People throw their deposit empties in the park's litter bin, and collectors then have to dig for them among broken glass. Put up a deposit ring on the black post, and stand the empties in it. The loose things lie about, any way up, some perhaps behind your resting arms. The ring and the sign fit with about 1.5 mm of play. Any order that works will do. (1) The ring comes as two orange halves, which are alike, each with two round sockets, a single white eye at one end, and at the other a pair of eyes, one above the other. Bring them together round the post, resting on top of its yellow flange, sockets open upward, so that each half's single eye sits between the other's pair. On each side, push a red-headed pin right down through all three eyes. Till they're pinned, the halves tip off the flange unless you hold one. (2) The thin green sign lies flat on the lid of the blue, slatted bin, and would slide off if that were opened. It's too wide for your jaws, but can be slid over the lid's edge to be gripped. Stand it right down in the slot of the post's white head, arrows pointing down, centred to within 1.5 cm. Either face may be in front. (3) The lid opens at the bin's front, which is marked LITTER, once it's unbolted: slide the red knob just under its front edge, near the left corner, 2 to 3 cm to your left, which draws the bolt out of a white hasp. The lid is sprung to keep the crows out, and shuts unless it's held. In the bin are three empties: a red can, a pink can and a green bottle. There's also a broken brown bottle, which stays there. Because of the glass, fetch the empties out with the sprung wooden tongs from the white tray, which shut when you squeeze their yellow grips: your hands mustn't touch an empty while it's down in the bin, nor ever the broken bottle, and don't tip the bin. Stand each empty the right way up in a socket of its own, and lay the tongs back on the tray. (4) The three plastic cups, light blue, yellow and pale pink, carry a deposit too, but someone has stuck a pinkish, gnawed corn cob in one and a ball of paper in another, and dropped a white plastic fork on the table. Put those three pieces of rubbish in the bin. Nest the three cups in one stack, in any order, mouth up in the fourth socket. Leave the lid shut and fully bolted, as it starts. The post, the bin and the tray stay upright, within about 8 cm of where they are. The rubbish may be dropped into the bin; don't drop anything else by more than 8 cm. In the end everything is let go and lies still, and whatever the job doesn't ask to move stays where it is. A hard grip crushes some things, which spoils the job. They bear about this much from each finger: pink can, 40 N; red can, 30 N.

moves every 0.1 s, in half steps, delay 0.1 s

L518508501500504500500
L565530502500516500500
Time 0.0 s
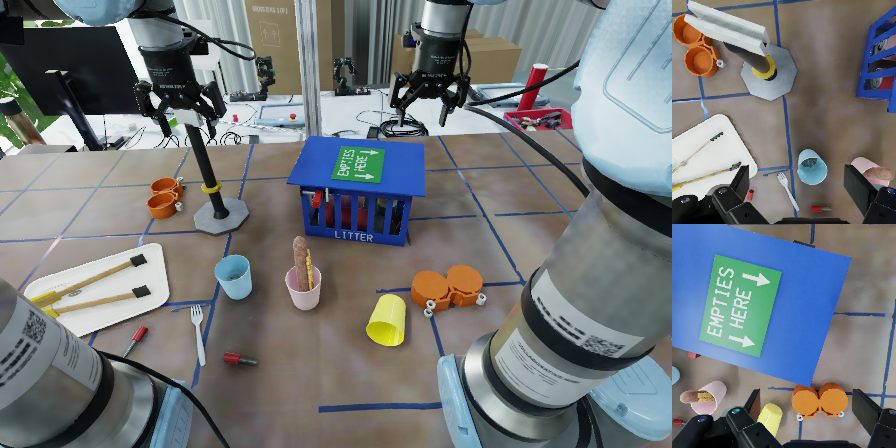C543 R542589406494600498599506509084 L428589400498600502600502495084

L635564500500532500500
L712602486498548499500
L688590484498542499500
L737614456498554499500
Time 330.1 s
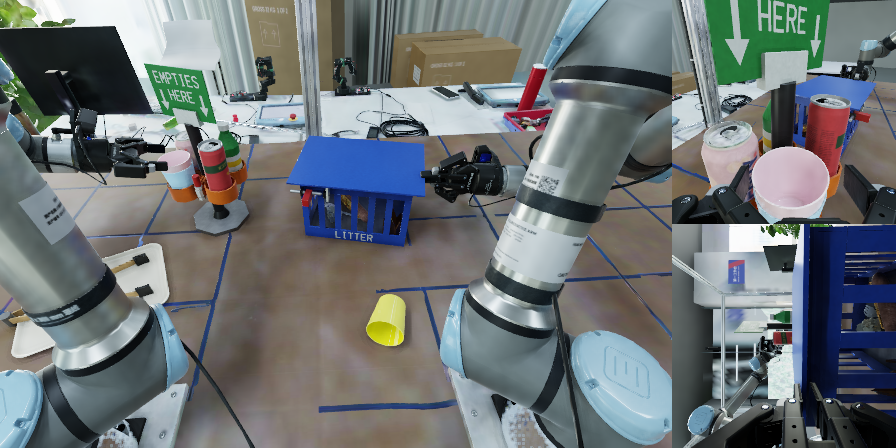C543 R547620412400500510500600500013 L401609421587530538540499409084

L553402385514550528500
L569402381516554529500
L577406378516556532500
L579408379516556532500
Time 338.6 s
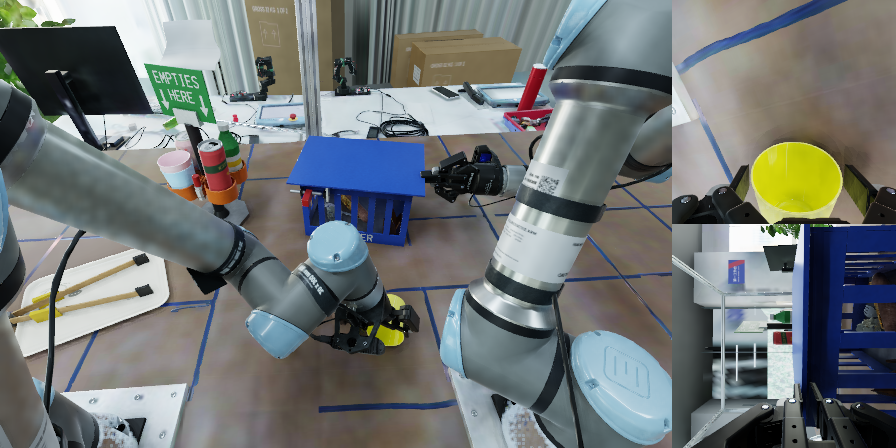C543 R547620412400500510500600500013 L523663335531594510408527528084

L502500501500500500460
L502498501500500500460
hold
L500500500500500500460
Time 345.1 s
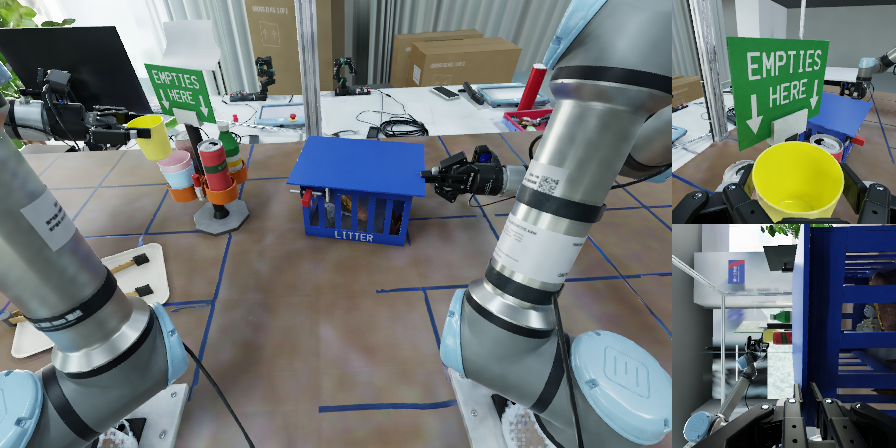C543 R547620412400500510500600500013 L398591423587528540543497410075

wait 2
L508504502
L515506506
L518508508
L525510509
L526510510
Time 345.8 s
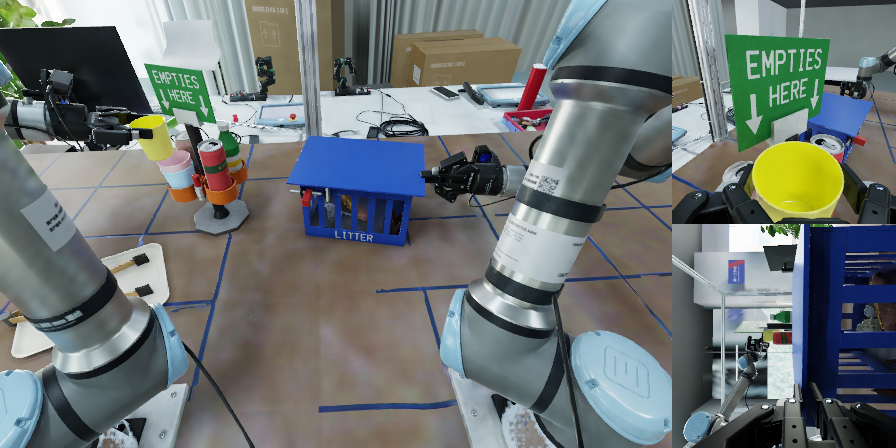C543 R547620412400500510500600500013 L399592424587528540543498410075

L525510509
L524514511
L522518510
L517516507
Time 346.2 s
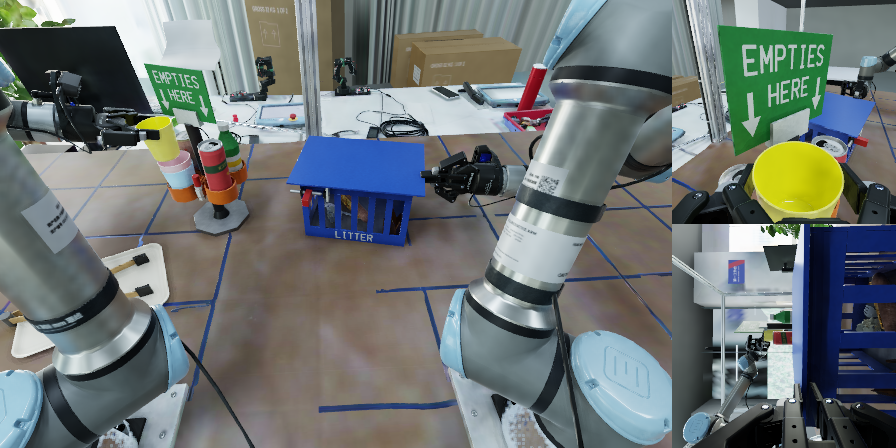C543 R547620412400500510500600500013 L402593425587528540543498410075

L513522505
L508526502
L506522501
L504524500
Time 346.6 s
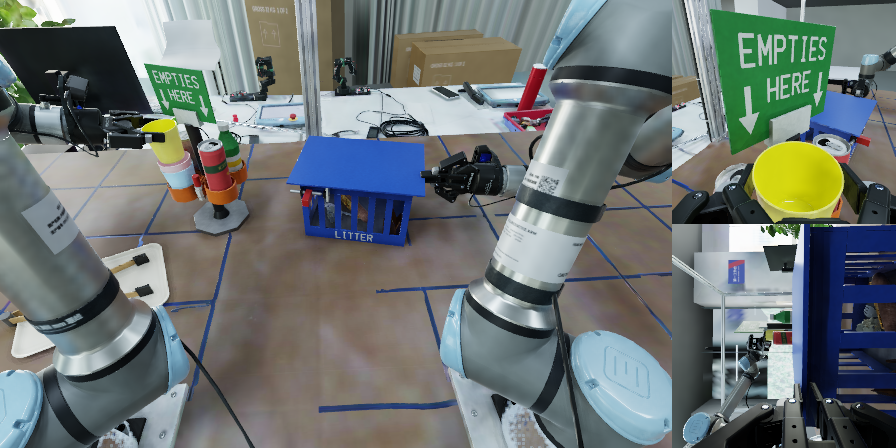C543 R547620412400500510500600500013 L404595425587528540543498410075

L503526499
L503522499
L503526499
L502528501
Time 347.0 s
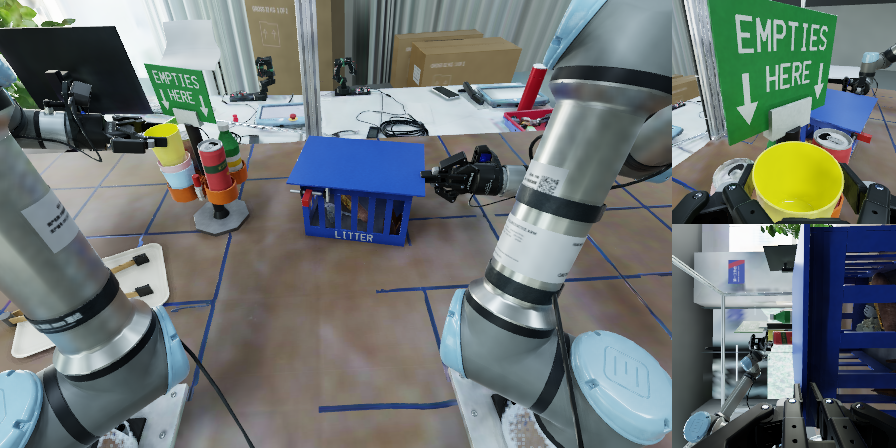C543 R547620412400500510500600500013 L404598425587528540543498410075

L502524501
L502524501
L503524499
L503524499
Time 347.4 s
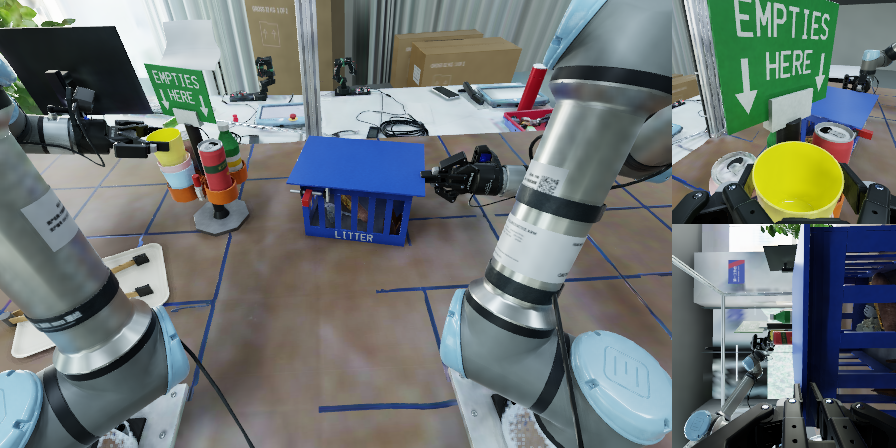C543 R547620412400500510500600500013 L404601426587528540543498410075

L503524499
L503522499
L503520499
L503518499
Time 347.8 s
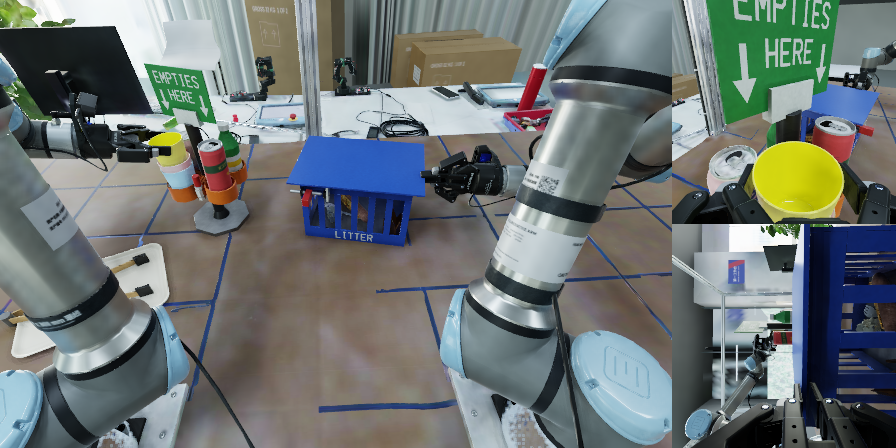C543 R547620412400500510500600500013 L404603425587528540543498410075

L502518501
L502516501
L502516501
L502514501
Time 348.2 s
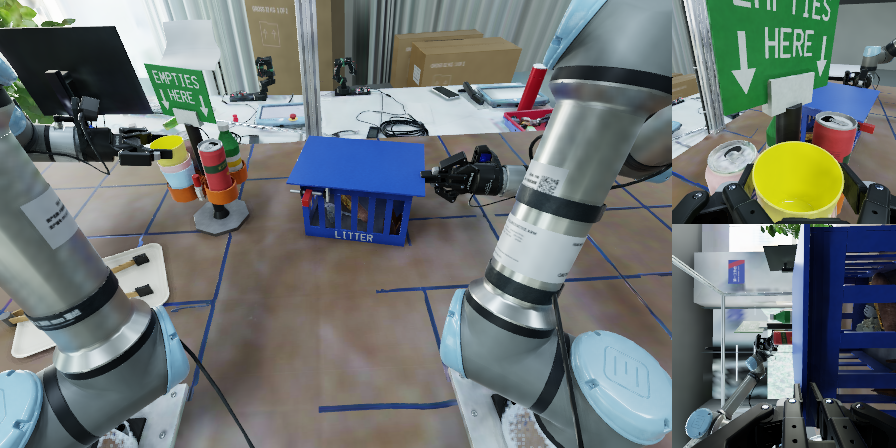C543 R547620412400500510500600500013 L404605425587528540543498410075

L503514499
L503512499
L501510498
L501510498
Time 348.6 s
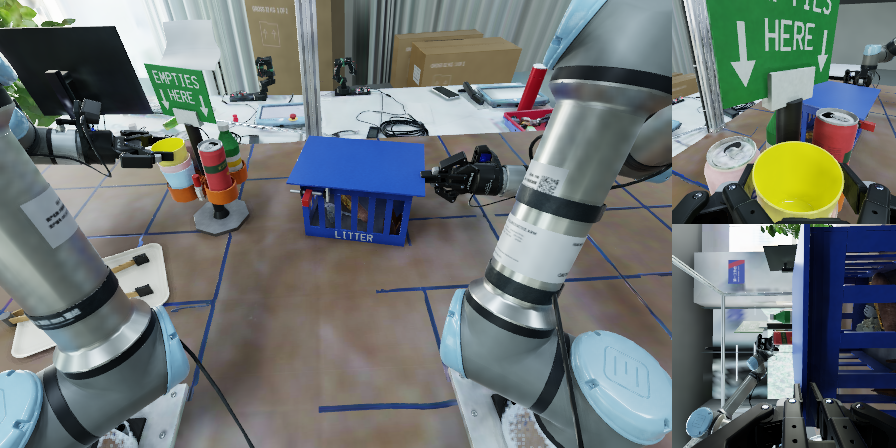C543 R547620412400500510500600500013 L404607426587528540543498410075

L500508500
L500510500
L500510500
L502510501
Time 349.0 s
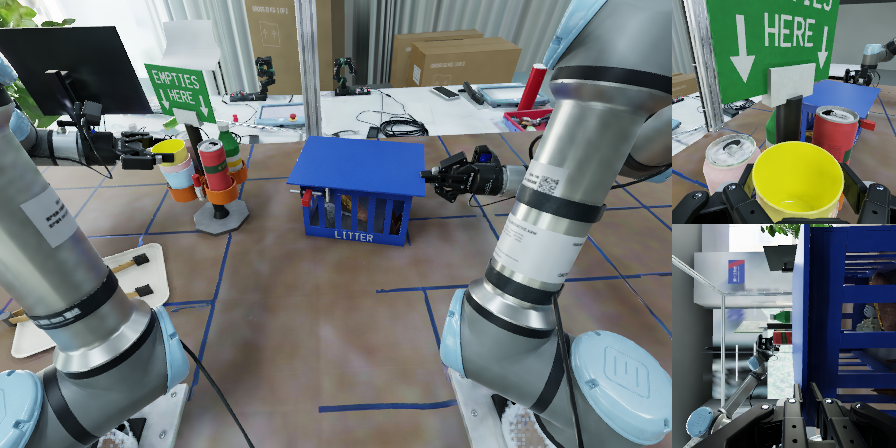C543 R547620412400500510500600500013 L404608425587528540543498410075

L503510499
L503510499
L503510499
L503508499
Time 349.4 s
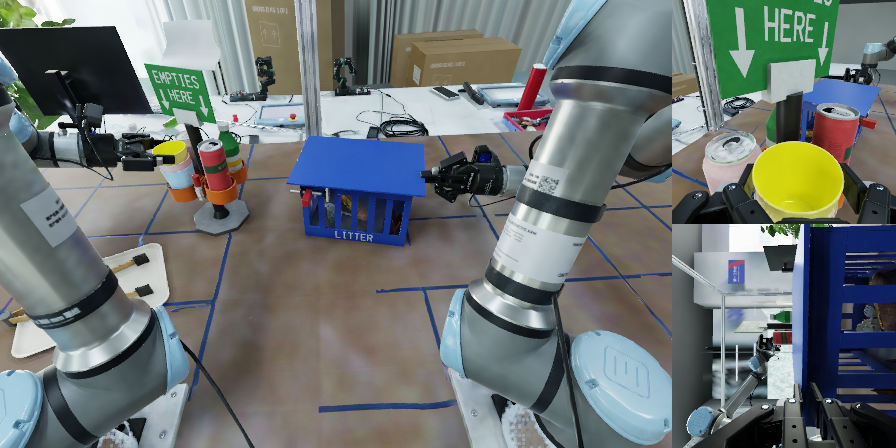C543 R547620412400500510500600500013 L404609425587528540543498410075

L500506500
L500504500
hold
hold
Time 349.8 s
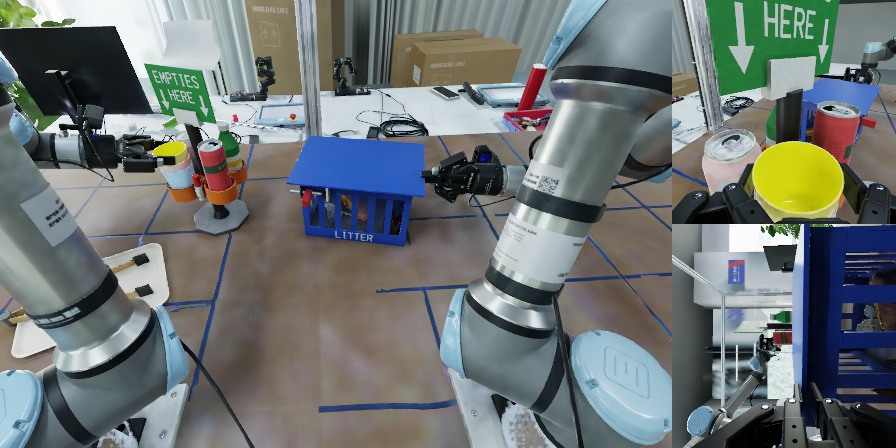C543 R547620412400500510500600500013 L404610425587528540543498410075

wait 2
L500500500500500500514
L500500500500500500509
L500500500500500500509
L500500500500500500509
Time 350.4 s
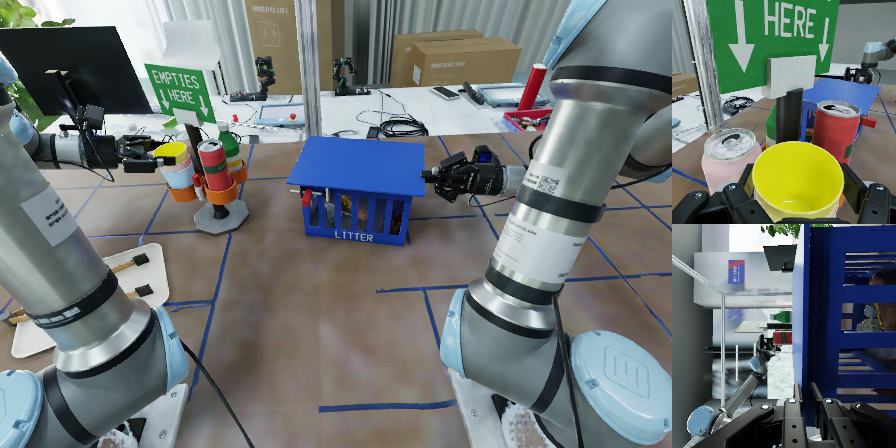C543 R547620412400500510500600500013 L404610425587528540543498410075

L500500500500500500509
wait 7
L488488493
L477476487
L451452477498500503500
